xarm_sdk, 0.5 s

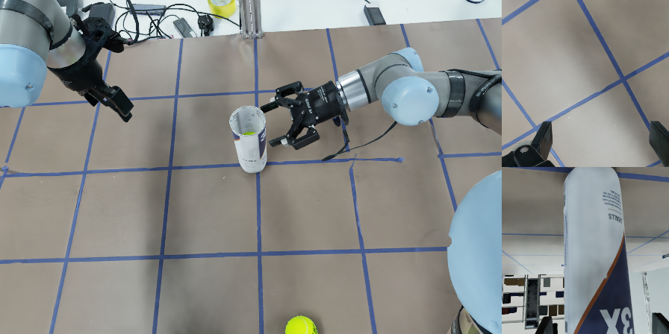R 562 -30 175, -17 92 -35, -98 -18 0, 87. L 587 298 233, 0 -1 -100, -49 -87 0, 87. Camera 187 -29 799, 41 5 -91, -2 -100 -6
right.set_servo_cartesian([562.3, -29.8, 174.7, 179.4, 69.8, -80.1])
right.set_gripper_position(844)
left.set_servo_cartesian([586.9, 298.4, 232.7, 179.8, -0.3, -29.6])
left.set_gripper_position(845)

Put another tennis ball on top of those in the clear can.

right.set_servo_cartesian([564.0, -35.2, 182.3, 179.9, 69.9, -79.8])
right.set_gripper_position(849)
left.set_servo_cartesian([586.8, 298.4, 232.9, 179.8, -0.2, -29.6])
left.set_gripper_position(850)
